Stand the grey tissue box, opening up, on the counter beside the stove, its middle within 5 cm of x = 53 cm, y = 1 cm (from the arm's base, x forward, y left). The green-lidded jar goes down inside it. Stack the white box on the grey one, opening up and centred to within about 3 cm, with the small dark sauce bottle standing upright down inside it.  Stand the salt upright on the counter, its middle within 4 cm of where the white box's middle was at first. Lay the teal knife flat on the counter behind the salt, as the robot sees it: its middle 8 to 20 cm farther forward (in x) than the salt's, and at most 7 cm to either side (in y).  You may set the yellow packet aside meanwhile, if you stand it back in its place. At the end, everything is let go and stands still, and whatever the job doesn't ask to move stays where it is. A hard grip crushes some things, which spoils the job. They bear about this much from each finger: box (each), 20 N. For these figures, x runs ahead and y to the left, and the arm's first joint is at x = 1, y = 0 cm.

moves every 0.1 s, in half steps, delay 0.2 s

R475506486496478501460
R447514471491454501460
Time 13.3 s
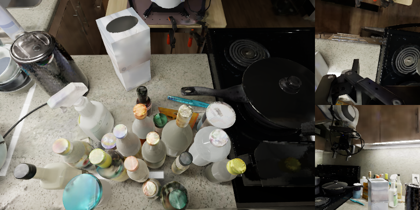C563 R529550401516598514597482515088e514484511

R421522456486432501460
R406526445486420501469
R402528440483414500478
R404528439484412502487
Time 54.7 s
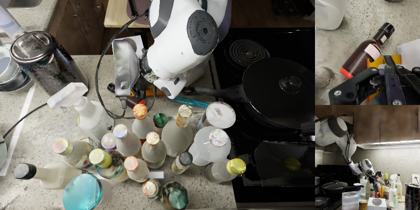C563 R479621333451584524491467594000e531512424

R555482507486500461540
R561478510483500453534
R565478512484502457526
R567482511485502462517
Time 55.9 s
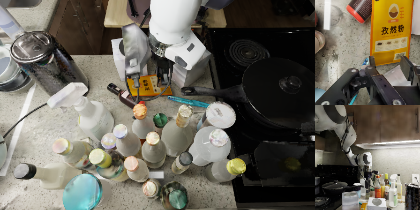C563 R507616336493599511485488598045e524499436

R505504496495502494500
R498506494495502496500
R497508492495502496500
R497508492
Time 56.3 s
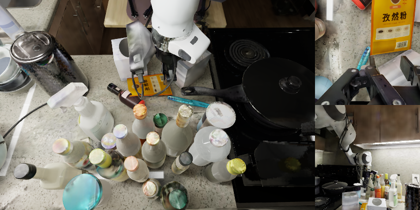C563 R510615337497600509485491598045e524497438

R496506495
R496504495
R498502497
hold
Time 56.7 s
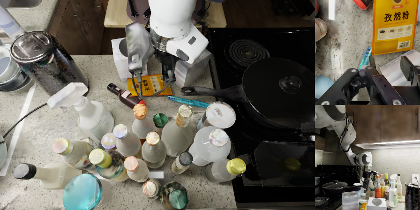C563 R509616336499600507486493599045e523497438

hold
hold
R500500490499516498500
R499500481496532498500
R497500472495546496500
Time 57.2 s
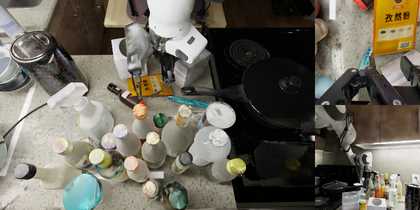C563 R510616336500600507486493599045e523497438

R493500466493554497500
R492500461494558499500
R491502460494560499500
R491504457494560499500
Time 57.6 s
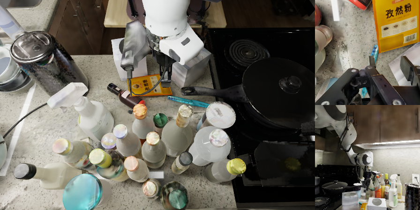C563 R510615333505600502512497599045e523497438

R492506454494560499500
R492506454494560499500
R492506454496560501500
R493504453496558501500
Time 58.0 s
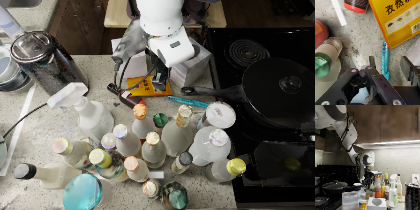C563 R509615329508600496539500592045e523498437

R494504455496558501500
R496504454494558499500
R496504454494560499500
R496504454494560499500
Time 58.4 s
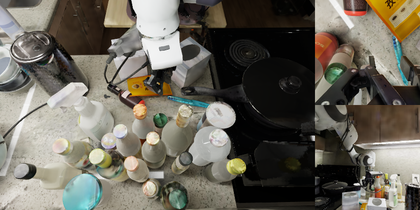C563 R509614325508599491560502580045e523498436

R496504454494560499500
R497504455494558499500
R497506455496558501500
R497506455497558500500
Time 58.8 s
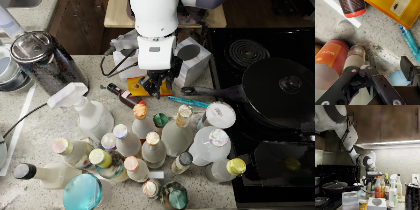C563 R508614320508599485580503560045e524499435

R498504452494558499500
R498504452494558499500
R498504452494558499500
R498504452494558499500
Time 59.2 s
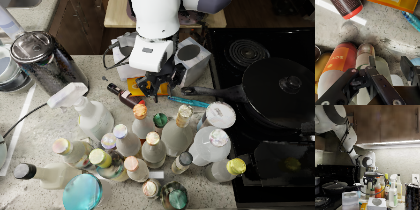C563 R507614315506598480593502536045e526501434

R498504452494558499500
R498504452494558499500
R498504452494558499500
R499506461497542502500
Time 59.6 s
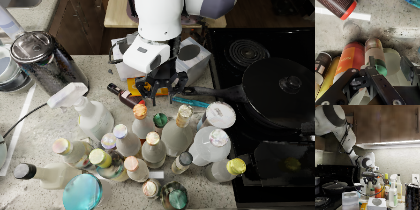C563 R507614311502597476600500509045e528503432

R501506470500526503500
R502506476501514504500
R502504482501510504500
R501502484501508504500
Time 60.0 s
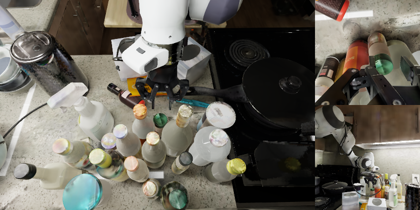C563 R507614308500597474600498493045e530504431

R501502484501506504500
R503504488
R503504490
R500504497
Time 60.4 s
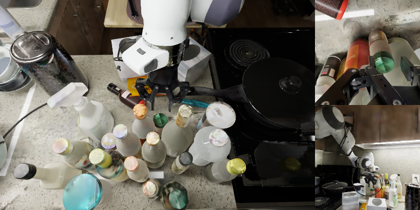C563 R507614306498596474600500490045e532506430

hold
R498498504
R499498506
R499498506
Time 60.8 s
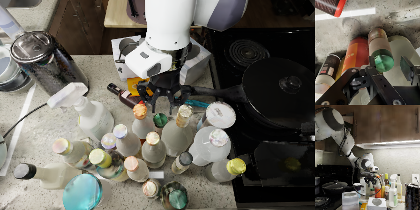C563 R507615305497596474599501490045e533507429

R501498504
R501498504
R501498504
R500498503
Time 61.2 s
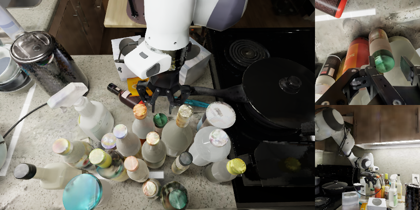C563 R507615306497597475599501490045e533507429

R500498503
R500498503
R500498503
R501498502
R501498502
R501498502
R501498502
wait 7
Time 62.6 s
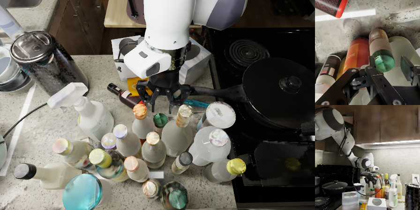C563 R507614306497597475599501490045e532506429

hold
R500504500500500500505
R499510498500500500505
R498516494500500500505
R496516495
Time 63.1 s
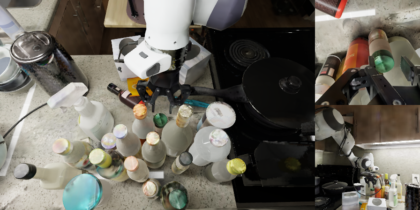C563 R507615306497597475599500490050e532507429

R496520491
R495522489
R495528486
R495526486
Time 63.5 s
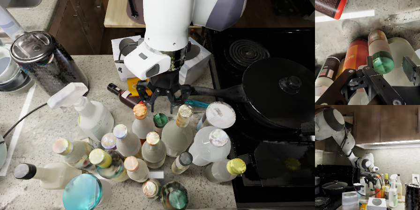C563 R507615306498597475599499490051e532507429

R494526482
R494528477
R492524476
R493526473
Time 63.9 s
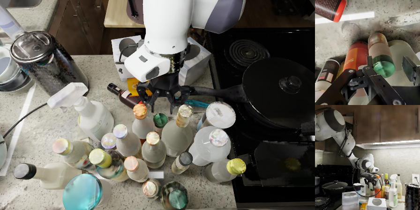C563 R507618307498597476599499490051e532507428

R492528469
R492526469
R493522470494498502500
R493518470494498502500
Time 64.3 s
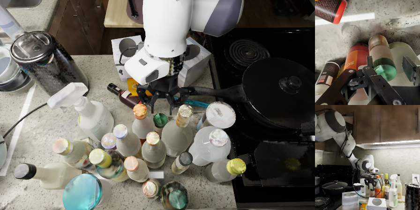C563 R507620307498597477599500490051e531508427

R495514472494498502500
R496512474494498502500
R496512474494498502500
R496512478
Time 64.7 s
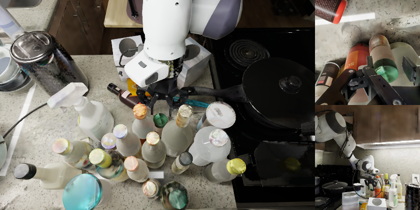C563 R506620306498597477599500489051e531509426

R496510484
R497506490
R498500497
R498496501
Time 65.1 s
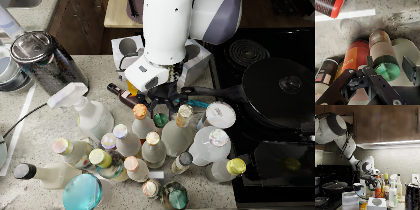C563 R506622303497597475600500490051e532511425

R500494503
R498494504
R499496506
R499496506
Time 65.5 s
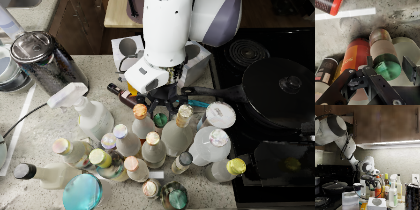C563 R506622302497597474600500491051e532512424

R502498506
R502498506
R502498506
R504498505
R504498505
R502498506
R502498506
R502498506
R502498506
R502500506
R502500506
R501500504
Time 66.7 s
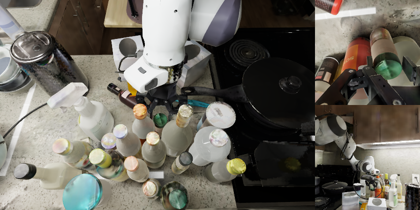C563 R506622302497597474600500490051e532512424

hold
hold
hold
hold
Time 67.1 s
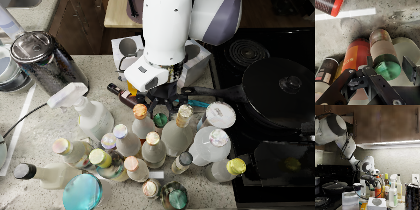C563 R506622303497597474600500490051e532511425

R500500500500500500460
R500500500500500500460
R500500500500500500460
R500500500500500500460
R500500500500500500460
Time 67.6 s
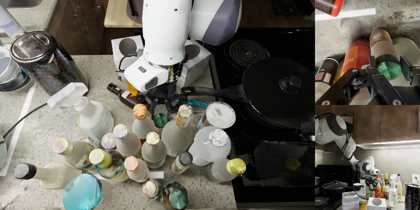C563 R506622303497597474600500490043e532511425

R500500500500500500460
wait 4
R501496504
R502490506
R502488516
R505484524
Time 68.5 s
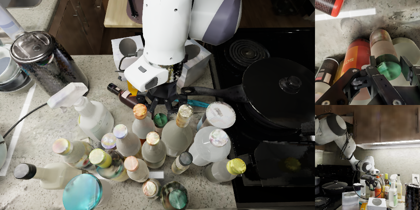C563 R506622303498597474600500490043e532511425

R505486531
R504486536
R502492533
R500494527
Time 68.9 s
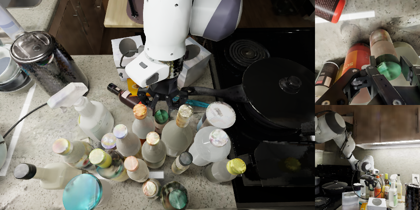C563 R507621307498597476600499490043e532509427

R497498517
R496500508
R496500501495500504490
R495500496
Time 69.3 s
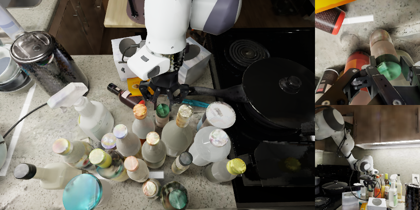C563 R508622312499597476599499490043e532506429

R494500495
R495500494
R495500494
R495500494
R495500494
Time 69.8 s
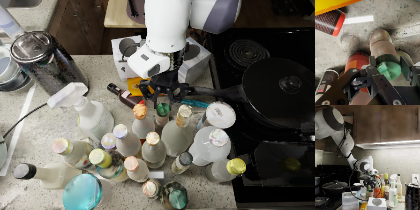C563 R508622312499597476599499490043e532506430

R496500495
hold
hold
hold
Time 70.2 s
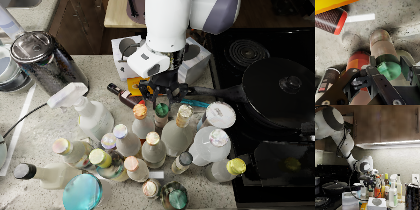C563 R507622312497597475600500490043e532506430

hold
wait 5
R499500498500500500514
R499500498500500500507
R499500498500500500507
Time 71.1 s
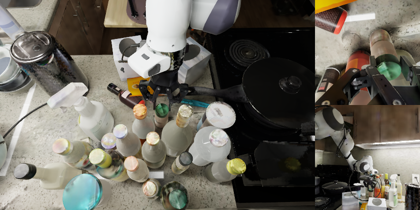C563 R507622311497597475600500490045e532506430

hold
hold
hold
hold
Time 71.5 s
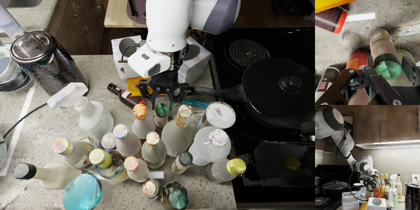C563 R507622311497597474600500491049e532506430

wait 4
R502500496512504499500
R501500492525506497500
R498498487534506495500
R492502479539508496500
R488508477529506499500
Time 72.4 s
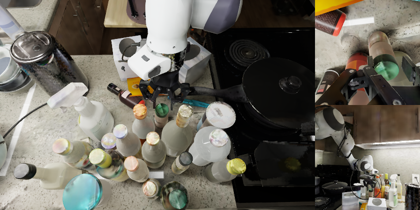C563 R508620312500599483599499489049e531507428

R491516477517504503500
R497522482508502504500
R503520490505502504500
R504516495505502504500
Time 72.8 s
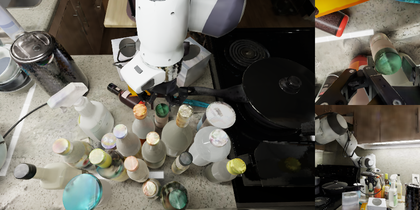C563 R506619310501600493599498487049e530511424

R503510498
R503508498
R500506497
hold
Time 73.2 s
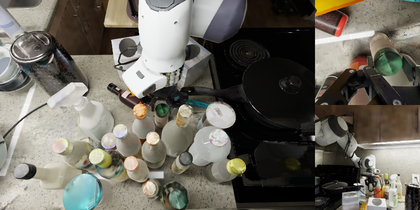C563 R507621309500600494599499486049e530513423

hold
hold
hold
hold
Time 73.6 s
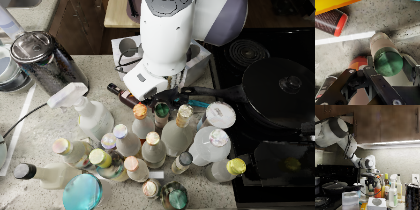C563 R507622309499600495599500486049e531514422

hold
hold
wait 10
R501500502500500497460
R501498502500500497460
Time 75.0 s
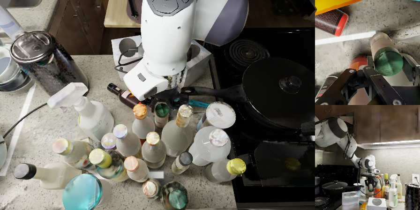C563 R507621309499600495599501486049e531514422

R501498502499500498460
R501498502499500498460
R501498502499500498460
R501498502499500498460
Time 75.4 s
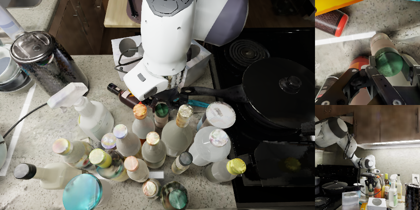C563 R507622309499600495599501486044e531514422

hold
hold
hold
hold
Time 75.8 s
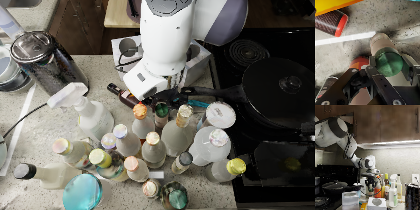C563 R507622309499600495599500486044e531514422

R500466500
R500434500500496500490
R494402526499488498490
R484382553500478500490
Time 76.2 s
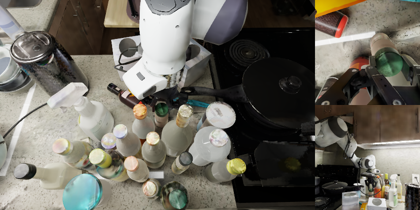C563 R507620309500600494599499485044e531512424

R486376597498464504490
R494378632496454505490
R524380653498448504490
R546380657498444501490
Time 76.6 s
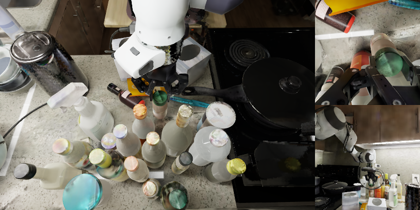C563 R505603317500600493600500498044e528502434

R567384651498440501490
R578386646498438501490
R589408648500436500490
R595426649500438500490
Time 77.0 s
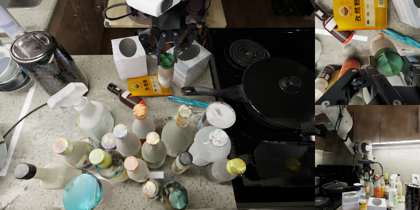C563 R515585340501600494596501529044e521486458

R588464636500442500490
R576492623500444500490
R548528587500456503490
R524550554498466504490
